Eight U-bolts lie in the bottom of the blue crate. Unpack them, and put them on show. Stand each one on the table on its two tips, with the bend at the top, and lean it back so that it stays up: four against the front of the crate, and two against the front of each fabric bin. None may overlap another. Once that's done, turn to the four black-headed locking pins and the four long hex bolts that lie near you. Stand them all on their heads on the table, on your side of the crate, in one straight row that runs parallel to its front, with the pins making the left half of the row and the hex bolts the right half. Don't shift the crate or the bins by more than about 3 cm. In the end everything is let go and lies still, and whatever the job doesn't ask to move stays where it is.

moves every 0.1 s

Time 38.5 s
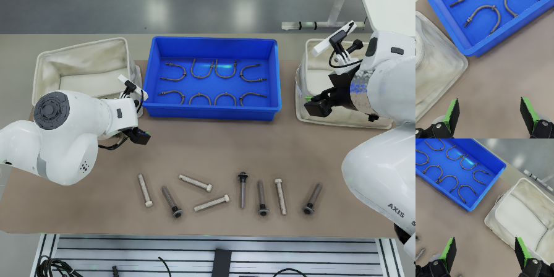C560 R560643362486575564582472550086e608591210 L445694369519587546581512443087e397581249

L506488503499505506460
L512476505498510511460
L516471512496512514460
L515478516496512514460
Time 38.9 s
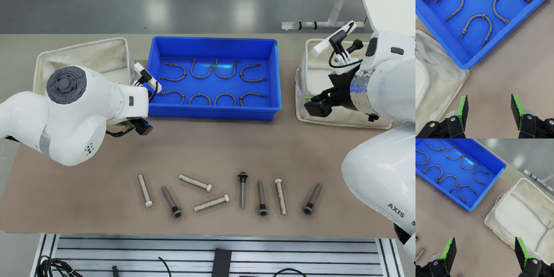C560 R560643362486575564582472550086e608591210 L450685372512591541569522431059e398581250

L517489523496513513461
L519493526496513513471
L517497527495513513481
L516500528495513513491
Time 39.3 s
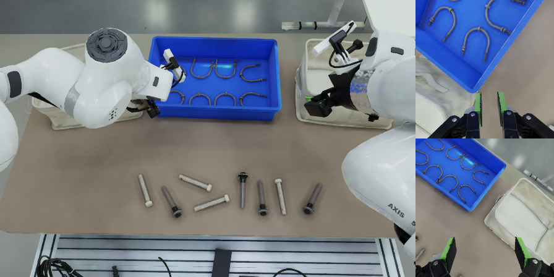C560 R560643362486575564582472550086e608591210 L457683382502594533549528417025e404582263

L515505529494513512500
L514508529494513512500
L514509528494514511500
L513510527494514511500
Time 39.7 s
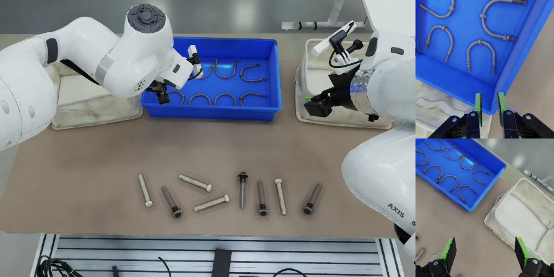C560 R560643362486575564582472550086e608591210 L462686392493596527529527408025e410586278

L511513527493514511500
L511515528492514511500
L510517527492513510500
L509517526492513510500
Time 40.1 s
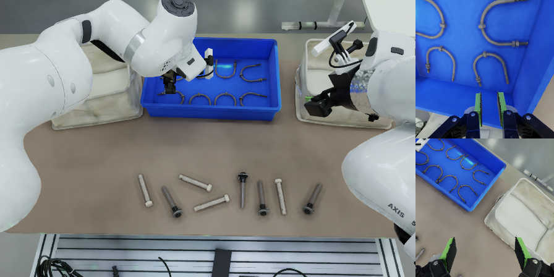C560 R560643362486575564582472550086e608591210 L467694404482597517502518402025e417596295

L505509515496508506500
L505509512496507505500
L503509511495509505500
L505514515494508506500
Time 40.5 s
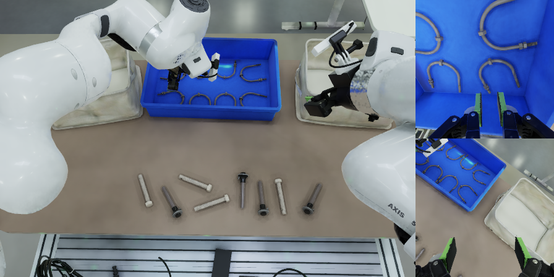C560 R560643362486575564582472550086e608591210 L468699409476596513489510401025e421604303

L504509511497504503500
L502504505497504503500
L500504503497505503500
L501509506497504503500
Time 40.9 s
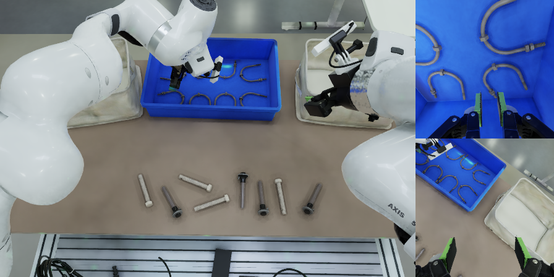C560 R560643362486575564582472550086e608591210 L469702412473596510482505402025e424609307

L502508506498503502500
L501504505498503502500
L502503504498503502500
L502506504498503502500
